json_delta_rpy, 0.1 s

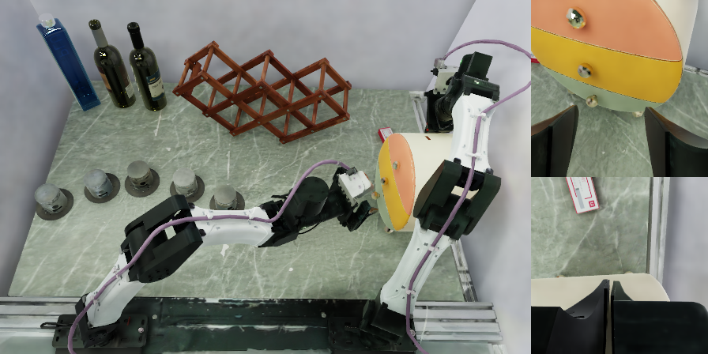R 476 -480 175, 51 -6 -86, -1 -100 7, 0. L 267 -287 178, 40 -92 -7, -92 -40 0, 59. Camera -150 -23 944, 52 -3 -85, 0 -100 4

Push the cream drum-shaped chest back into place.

{"right": {"position": {"x": -3.6, "y": 0.6, "z": -5.3}, "rotation": {"roll": 0.1, "pitch": 0.8, "yaw": 0.0}}}
